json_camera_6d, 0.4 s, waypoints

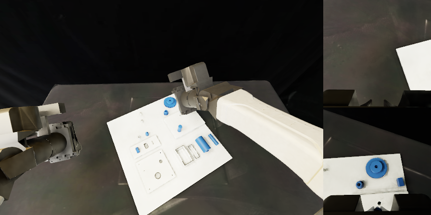R 82 8 558, -26 -4 97, 91 -36 22, 9. L -279 135 444, -12 -1 99, 98 -19 12, 21. Camera 553, -1 -56 -83
{"right": {"position": [0.082, 0.008, 0.558], "rotation": [-0.334, -0.934, -0.128, 0.907, -0.355, 0.224], "gripper": 0.009}, "left": {"position": [-0.279, 0.135, 0.444], "rotation": [-0.184, -0.983, -0.031, 0.976, -0.186, 0.117], "gripper": 0.021}}

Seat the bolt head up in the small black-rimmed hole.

{"right": {"position": [0.016, 0.130, 0.461], "rotation": [-0.620, -0.785, 0.012, 0.732, -0.573, 0.368], "gripper": 0.000}, "left": {"position": [-0.279, 0.135, 0.444], "rotation": [-0.184, -0.983, -0.030, 0.976, -0.186, 0.117], "gripper": 0.022}}
